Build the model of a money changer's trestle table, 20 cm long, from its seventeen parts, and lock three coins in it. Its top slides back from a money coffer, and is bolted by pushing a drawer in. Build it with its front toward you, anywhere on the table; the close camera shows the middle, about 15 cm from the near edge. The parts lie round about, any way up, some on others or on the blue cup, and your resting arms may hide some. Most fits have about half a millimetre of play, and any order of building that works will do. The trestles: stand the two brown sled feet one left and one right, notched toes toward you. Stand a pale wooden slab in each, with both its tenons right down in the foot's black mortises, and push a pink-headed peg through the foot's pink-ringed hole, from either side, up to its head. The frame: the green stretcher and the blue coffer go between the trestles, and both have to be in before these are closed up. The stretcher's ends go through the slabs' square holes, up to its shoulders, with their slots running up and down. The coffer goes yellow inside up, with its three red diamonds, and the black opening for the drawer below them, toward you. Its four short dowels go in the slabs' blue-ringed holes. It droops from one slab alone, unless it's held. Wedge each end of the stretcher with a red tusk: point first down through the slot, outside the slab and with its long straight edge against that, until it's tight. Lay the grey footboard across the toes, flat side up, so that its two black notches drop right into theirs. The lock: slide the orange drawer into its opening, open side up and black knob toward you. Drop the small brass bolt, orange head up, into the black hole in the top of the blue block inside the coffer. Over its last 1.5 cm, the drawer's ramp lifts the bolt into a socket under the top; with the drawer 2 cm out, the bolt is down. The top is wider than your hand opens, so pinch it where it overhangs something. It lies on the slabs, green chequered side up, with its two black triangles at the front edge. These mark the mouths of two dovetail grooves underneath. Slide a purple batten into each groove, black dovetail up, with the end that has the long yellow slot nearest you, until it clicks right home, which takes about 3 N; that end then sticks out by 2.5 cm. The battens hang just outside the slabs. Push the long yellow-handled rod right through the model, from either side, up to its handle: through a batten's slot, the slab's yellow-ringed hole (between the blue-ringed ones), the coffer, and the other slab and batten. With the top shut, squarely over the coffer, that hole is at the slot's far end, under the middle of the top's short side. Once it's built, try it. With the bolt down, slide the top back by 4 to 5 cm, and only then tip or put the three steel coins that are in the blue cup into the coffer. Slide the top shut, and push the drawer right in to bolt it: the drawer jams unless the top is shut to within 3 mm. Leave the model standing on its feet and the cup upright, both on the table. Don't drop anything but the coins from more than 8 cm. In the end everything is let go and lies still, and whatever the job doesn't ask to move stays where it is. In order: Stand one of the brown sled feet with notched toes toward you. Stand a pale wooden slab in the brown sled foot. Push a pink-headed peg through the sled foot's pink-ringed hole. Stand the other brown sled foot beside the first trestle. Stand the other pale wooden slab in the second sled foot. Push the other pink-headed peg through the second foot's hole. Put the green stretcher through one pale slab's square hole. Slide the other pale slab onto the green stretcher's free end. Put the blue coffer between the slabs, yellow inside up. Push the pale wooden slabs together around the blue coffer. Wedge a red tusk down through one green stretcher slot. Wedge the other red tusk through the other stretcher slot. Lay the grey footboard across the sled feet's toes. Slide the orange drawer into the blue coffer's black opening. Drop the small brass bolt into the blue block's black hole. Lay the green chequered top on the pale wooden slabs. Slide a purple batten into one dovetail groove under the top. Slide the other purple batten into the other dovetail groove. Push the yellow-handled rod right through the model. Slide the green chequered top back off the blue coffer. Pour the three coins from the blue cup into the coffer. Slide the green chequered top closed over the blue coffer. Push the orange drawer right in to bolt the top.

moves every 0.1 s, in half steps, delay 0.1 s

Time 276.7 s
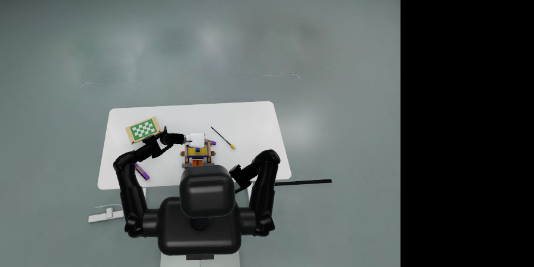C562 R502802340500596527400501500018e579718335 L502790382500600499600500502042e425723333

R502502504 L502498502
R502500506 L500498504
R502500506
R502498504
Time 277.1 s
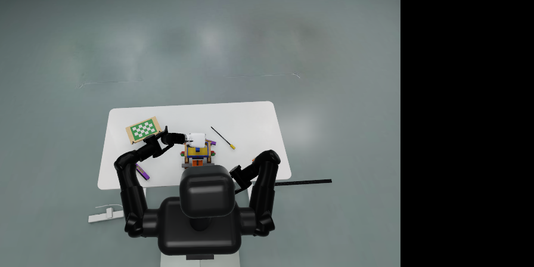C562 R503802341500596527400500500018e580719335 L502790382500600499600500502041e426723333

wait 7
L500504500
L500510498
L500518498
L498520498
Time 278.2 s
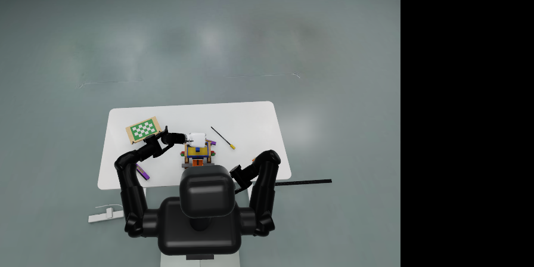C562 R503802341500596527400500500018e580719335 L502791382500600500600500502041e426723333

L498514500e508488502
L498514500e508486504
L504504504
L502508500
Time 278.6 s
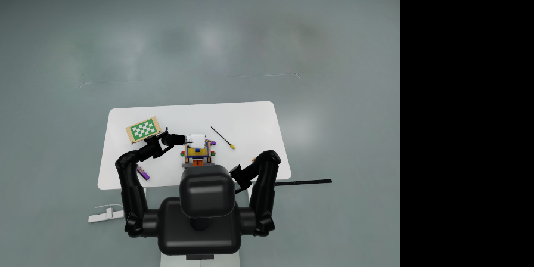C562 R503802341500596527400500500018e580719335 L502794382500600500600500502041e427722334

L500510500
L498512500
L500514498
L498510498500500500460
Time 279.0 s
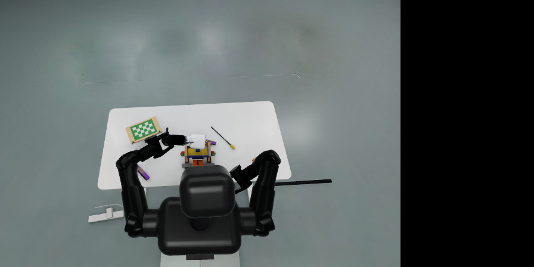C562 R503802341500596527400500500018e580719335 L502795382500600500600500502041e428723334

L498506498500502500460e504494502
L498504500500500500483e504492502
L498502500500500500483
L498502500498500500482
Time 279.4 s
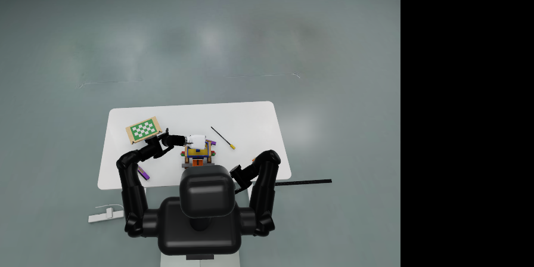C562 R503802341500596527400500501018e580719335 L502796382500600500600500501022e428722334

hold
hold
hold
hold
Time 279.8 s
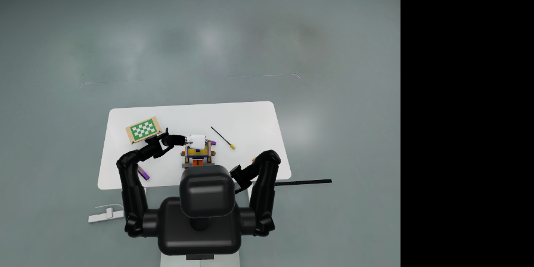C562 R503802341500596527400500501018e580719335 L502796382501600499600499501023e428722334

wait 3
R502500506
R503498512
R503498512500498498490
R502498508
hold
